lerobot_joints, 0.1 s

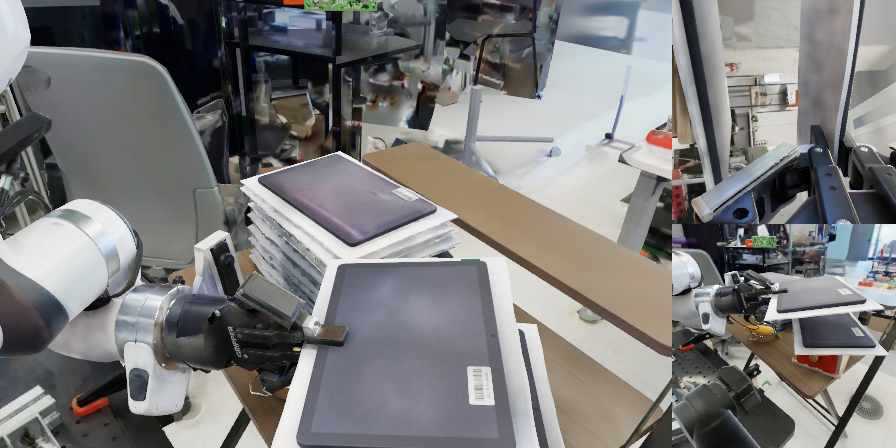R joints 56 35 -33 -148 -97 98 -88, 468 -111 208, 59 -79 16, -10 13 99, 13. Camera 240 -432 572, 50 70 -51, 81 -58 0
{"j1.pos": 56.3, "j2.pos": 35.2, "j3.pos": -32.5, "j4.pos": -148.4, "j5.pos": -97.4, "j6.pos": 97.9, "j7.pos": -88.0, "grip.pos": 15}

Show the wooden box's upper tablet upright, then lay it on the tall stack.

{"j1.pos": 62.4, "j2.pos": 38.3, "j3.pos": -33.8, "j4.pos": -145.9, "j5.pos": -96.8, "j6.pos": 81.6, "j7.pos": -84.2, "grip.pos": 0}
